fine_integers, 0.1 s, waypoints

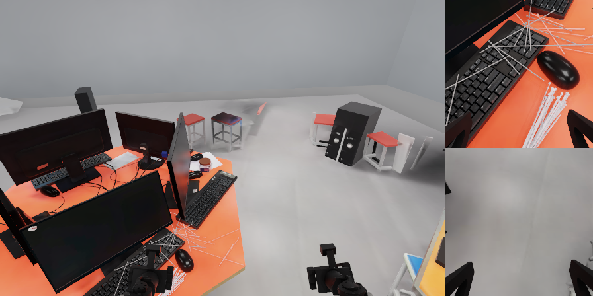R 594 -289 151, 78 -8 -63, 0 -99 13, 89. L 601 293 158, 78 8 -62, 0 -99 -14, 89. Base. Head 0 31. Camera 150 60 900, 87 -1 -50, -2 -100 -1
59413,-28926,15114,27311,860,12997,8946,60148,29271,15793,-27201,954,-13090,8923,0,0,0,0,5428

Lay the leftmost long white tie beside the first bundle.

59412,-28930,15090,27313,841,13007,8926,60190,29251,15859,-27207,971,-13091,8923,453,-220,-59,0,5428
